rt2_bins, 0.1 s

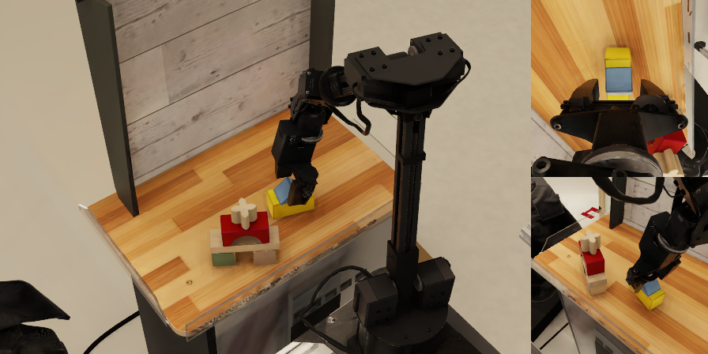R 255 -50 51, 7 22 -97, -94 34 1, 46. Camera -355 455 966, 53 -40 -75, -62 -79 -1

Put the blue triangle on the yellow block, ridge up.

0 127 128 139 127 130 129 0
